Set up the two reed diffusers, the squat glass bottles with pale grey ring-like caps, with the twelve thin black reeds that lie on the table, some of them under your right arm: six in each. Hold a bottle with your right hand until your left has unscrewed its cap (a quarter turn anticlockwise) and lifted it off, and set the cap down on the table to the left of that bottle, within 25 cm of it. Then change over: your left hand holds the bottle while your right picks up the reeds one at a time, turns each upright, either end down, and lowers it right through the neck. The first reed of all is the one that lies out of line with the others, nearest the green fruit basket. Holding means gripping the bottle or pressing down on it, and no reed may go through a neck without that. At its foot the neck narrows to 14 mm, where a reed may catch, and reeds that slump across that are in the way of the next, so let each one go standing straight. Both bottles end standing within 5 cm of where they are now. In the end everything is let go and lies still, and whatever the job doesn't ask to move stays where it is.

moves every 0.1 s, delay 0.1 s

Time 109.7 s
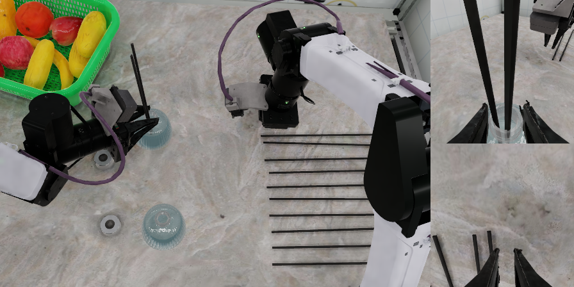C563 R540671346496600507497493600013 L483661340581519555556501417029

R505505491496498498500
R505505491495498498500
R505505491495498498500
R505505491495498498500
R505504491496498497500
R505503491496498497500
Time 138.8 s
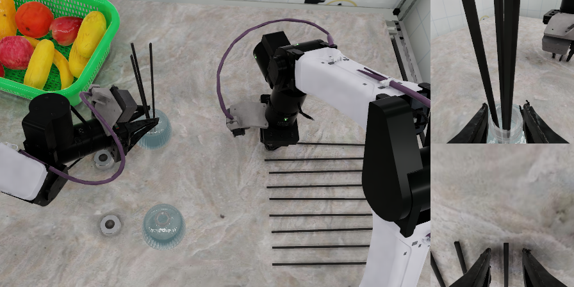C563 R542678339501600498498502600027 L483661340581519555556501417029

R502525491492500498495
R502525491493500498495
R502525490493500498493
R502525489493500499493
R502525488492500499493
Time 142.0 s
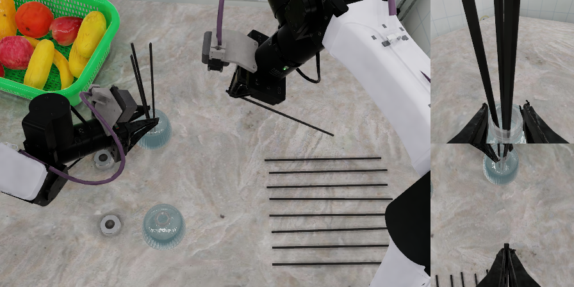C563 R516631338454588509508494600003 L483661340581519555556501417029

R462421502514501533500
R469431503514500527500
R470430501515500528500
R471431499515500530500
R470428497516500533500
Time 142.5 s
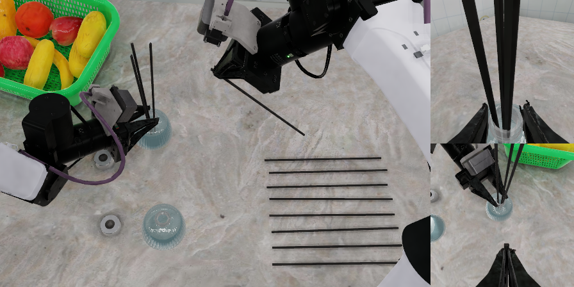C563 R508617337436575516514492599003 L483661340581519555556501417029

R471426495516500535500
R472425495518499536500
R474427495518499537500
R476429494519499536500
R478430493519499535500
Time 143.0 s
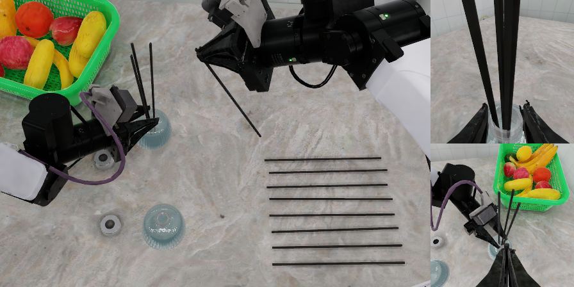C563 R501603334416548526525492597003 L483661340581519555556501417029

R481430492520499534500
R484431490521499533500
R486434488522499533500
R488435486522499532500
R492440486522499531500
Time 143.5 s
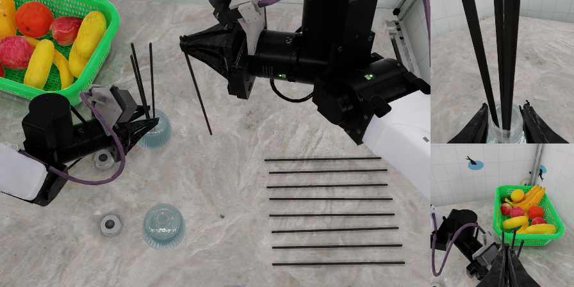C563 R496597333408523531531495595003 L483661340581519555556501417029

R497442486523500531500
R499452490521501525500
R499459493520501519500
R499462496519501515500
R500470498517501511500
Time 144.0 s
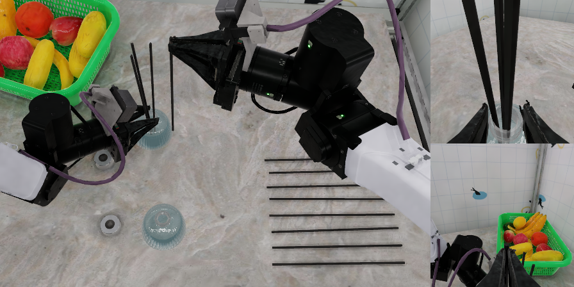C563 R493593330405498532532495595003 L483661340581519555556501417029

R499479500514502509500
R499485501511502507500
R499486501511502507500
R500485501511502507500
R500485501511502506500
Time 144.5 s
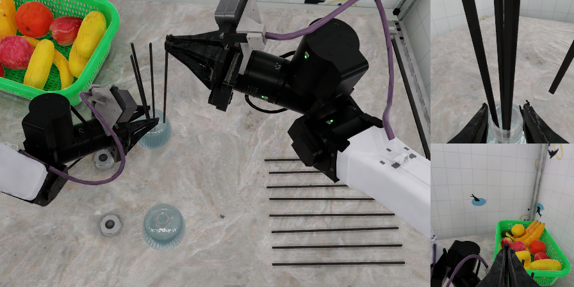C563 R492595331405494532532493594003 L483661340581519555556501417029

R500484500510501506500
R501481499510501506500
R501480498510501506500
R502480498510501506500
R502480498510501505500
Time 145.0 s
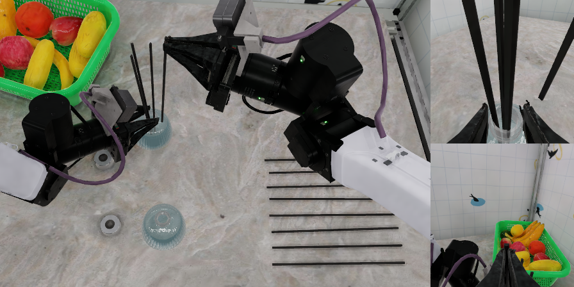C563 R492596331405494532532493594003 L483661340581519555556501417029

R502481498509501505500
R502481498509501505500
R502481498509501505500
R502481498509501505500
R502481498509501505500
R502481498509501505500
R502482498508501505500
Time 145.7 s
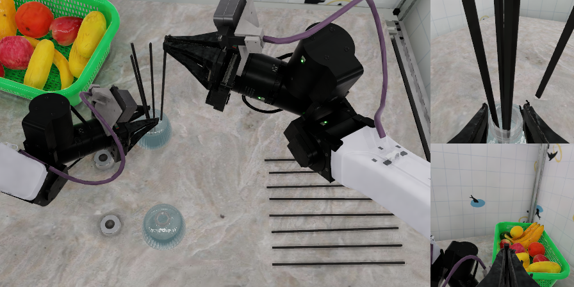C563 R492595331406492532533491594003 L483661340581519555556501417029

R501485498507501504500
R501488498506501503500
R501490499505501502500
R501491499504501502500
R501491499504501502500
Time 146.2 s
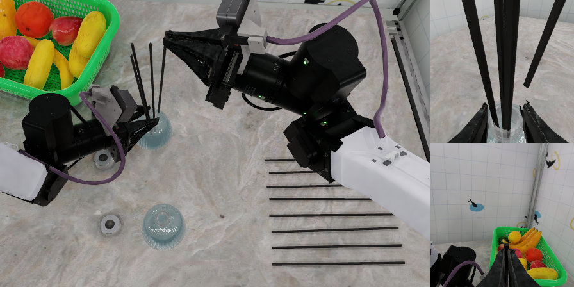C563 R492593331406489532533489594003 L483661340581519555556501417029

R501491499504501502500
R501491498504501502500
R501491498504501502500
R501491498504501502500
R501491498504500502500
R501491498504500502500
R501491498504500502500
R501491498504500502500
R501491498504500502500
R501492498504500502500
R501494498
R501496499
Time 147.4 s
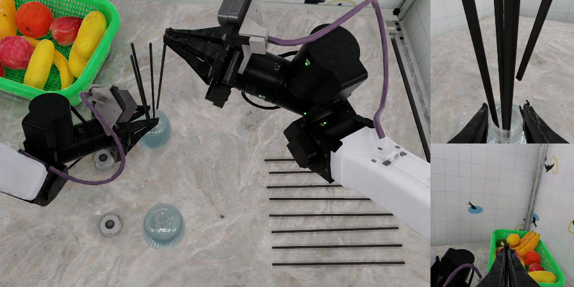C563 R492592331406487532534487593003 L483661340581519555556501417029

R500498499
hold
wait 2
R497504500499500500500
R494507500499499499500
R492510501
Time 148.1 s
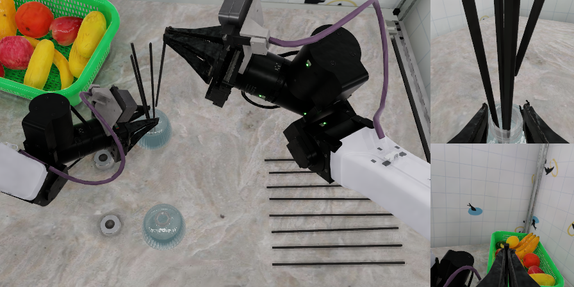C563 R491591330406486531533487593003 L483661340581519555556501417029

R494509503
R495509504499499499500
R495508503
R494508503
R493509502500499500500
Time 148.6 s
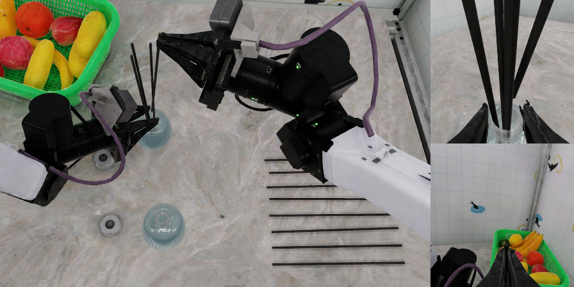C563 R489594331406487530532488594003 L483661340581519555556501417029

R494508502
R496506502
R498504502
R499502502
R500503503
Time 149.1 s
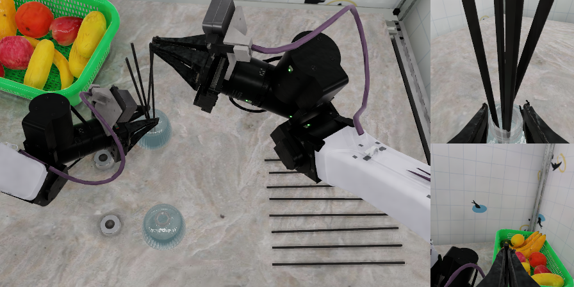C563 R488596331405487529531487594003 L483661340581519555556501417029

R499503503
R499503503
R499504503
R499503502
R500503503
R499504503
R499504503
R499503503
R500503503
R500502502
R500501502
R499506504
R498511506497500499500
R497516508496500498500
R496519509496500497500
R497518508496500498500
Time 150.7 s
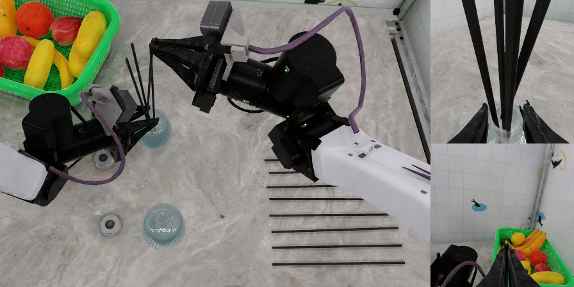C563 R487599332405488529531489595003 L483661340581519555556501417029

R497517508496500498500
R497517508496500498500
R497518508496500498500
R497518506495500497500
R497517504495500497500
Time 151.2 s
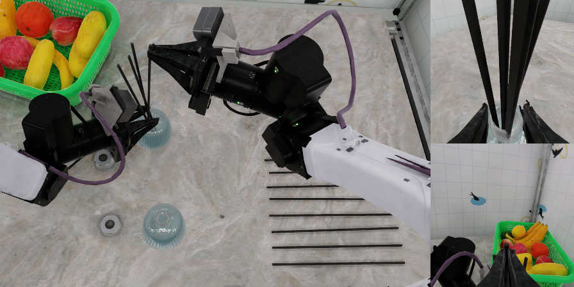C563 R486603334405491530531491595003 L483661340581519555556501417029

R497521504493500496500
R496525504492499495500
R496528506491500495500
R496530507491500494500
R496532507490500494500
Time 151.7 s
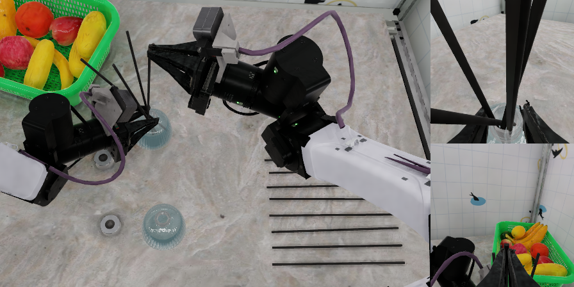C563 R486603334405490530531491595003 L483661340581519555556501417029

R495535508490500493500
R495538509489500493500
R495540510488500493500
R496540509488500492500
R497540509488500492500
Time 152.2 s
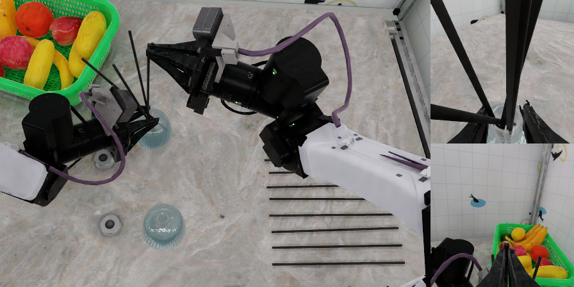C563 R485603334405488530531490595003 L483661340581519555556501417029

R497539508488500491500
R497539508488500491500
R497539508488500491500
R497539508488500491500
R497539508488500491500
R497539508488500491500
R497539508488500491500
R497539508488500491500
R497538507488500491500
R498538507488500491500
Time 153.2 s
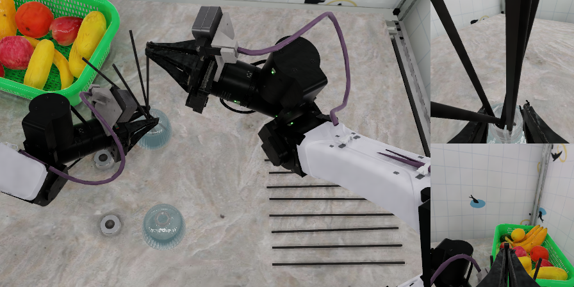C563 R485603335405488529531490595003 L483661340581519555556501417029

R498538506488500491500
R500500500500500500500
hold
R500503501
R500503501
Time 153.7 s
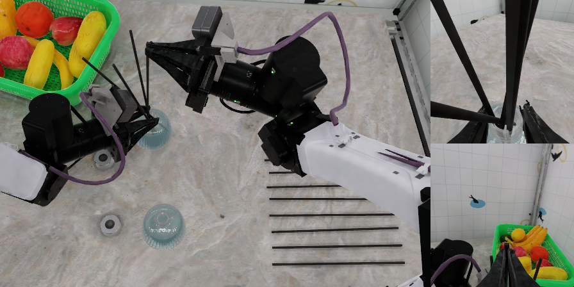C563 R485603335405488529531490595003 L483661340581519555556501417029

R500503501
R501487499
R503471496
R504456494
R506441491
R514437488503501502500
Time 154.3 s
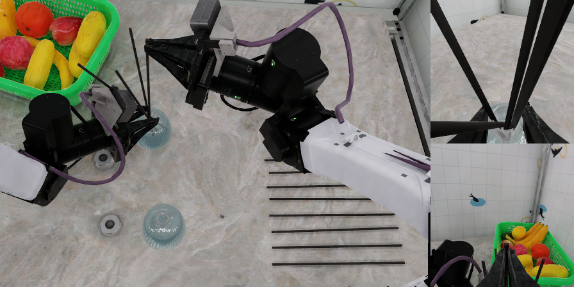C563 R485598335405491530530493595003 L483661340581519555556501417029

R521443485505502503500
R528457485505503503500
R531466486505504503500
R526482489504503503500
R518497490503502502500
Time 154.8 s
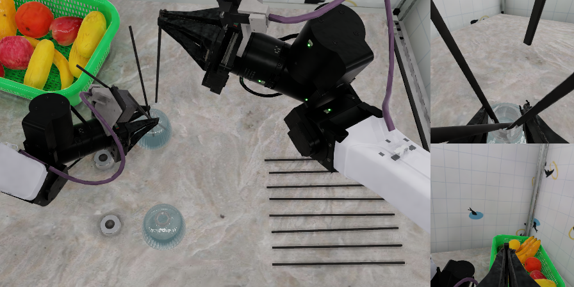C563 R492585331407486533534488593003 L483661340581519555556501417029

R507506494
R503503496503500502500
R501497497505500503500
R499497499505500503500
R499500501504500502500
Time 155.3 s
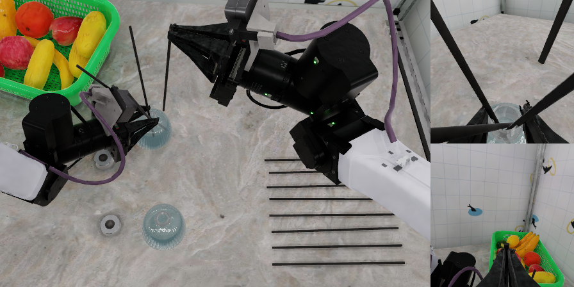C563 R493590331407487533535489593003 L483661340581519555556501417029

R499500501503501502500
R499499500503501502500
R499499499503501502500
R498498499503501502500
R499496499503501502500
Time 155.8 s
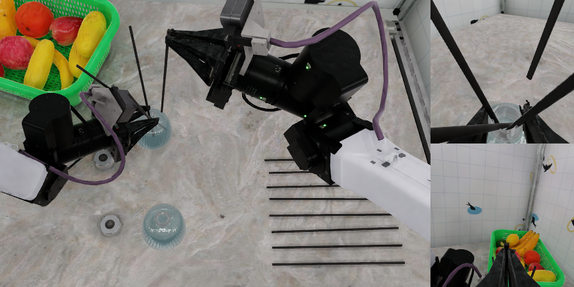C563 R492593331407487533535489593003 L483661340581519555556501417029

R500494499503501502500
R501492499503501502500
R502493499503501502500
R502493499503501502500
R501494499503501502500
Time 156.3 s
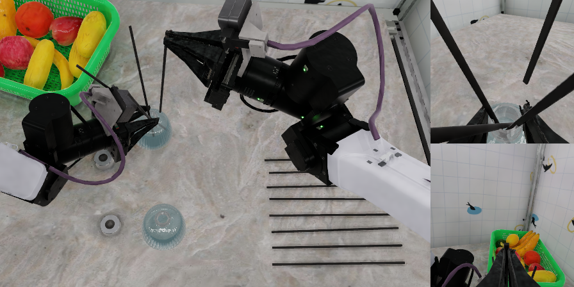C563 R492593331407486533535489593003 L483661340581519555556501417029

R501494499
R501494499
R501494499
R501494499
R501494499
R501494499
R501494499
R501493498
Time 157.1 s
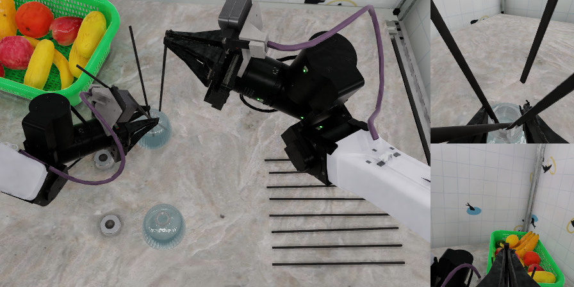C563 R492593332407485533535488593003 L483661340581519555556501417029

R502492497
R502492497502500502500
R502493497
R502493497
R501493498
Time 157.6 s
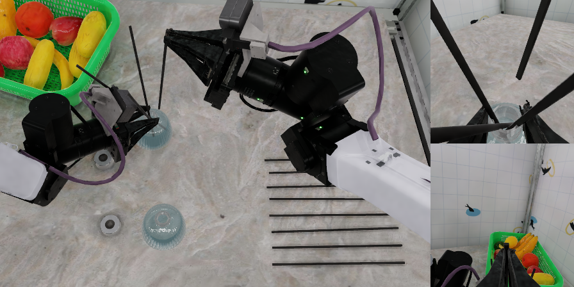C563 R492593331407484534536487593003 L483661340581519555556501417029

R501494498
R501494498
R501495498
R501494498
R501494498
R501495498
R501495498
R501495498
R501495498
R501495498
R501495498
R501496498
R501496498
R501496498
R501496498
R501496498
R501496498
R501496499
R501497499
R501497498
R501496499
R497500499501499500500
R494504499
R492506500
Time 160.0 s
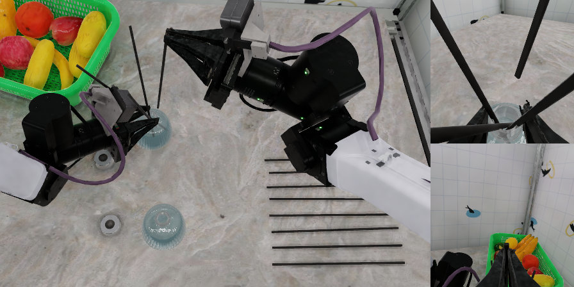C563 R492592331407483533535487593003 L483661340581519555556501417029

R494507501500499500500
R494511504
R494515506498499499500
R492516506
R491517506498499498500
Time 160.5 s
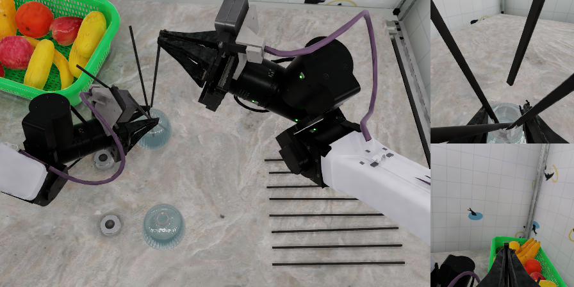C563 R490593330407482531534486593003 L483661340581519555556501417029

R492515504
R494512504
R496510504
R498509505
R498509505
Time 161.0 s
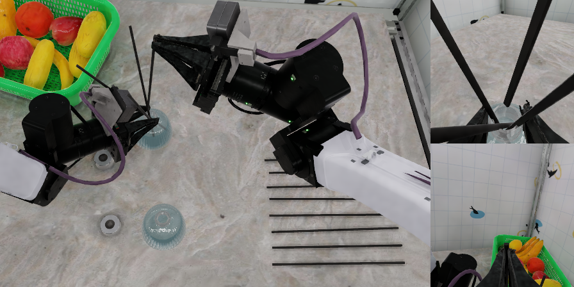C563 R488594330406482530533487593003 L483661340581519555556501417029

R498510505
R498510505
R498510505
R498510505
R498510505
R498509504
R499505503
R500502501
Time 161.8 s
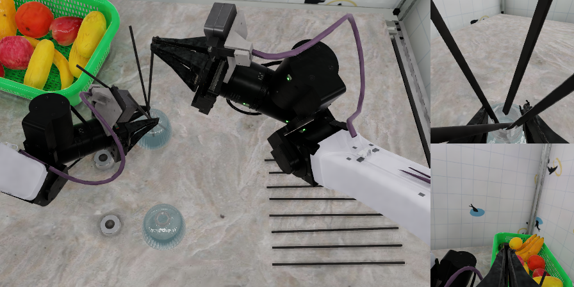C563 R488596331406483531533488594003 L483661340581519555556501417029

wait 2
R501499501
R502498502501501500500
R500504504500501500500
R499509506498501499500
R498513507
R498515508497500498500
R498515507497500498500
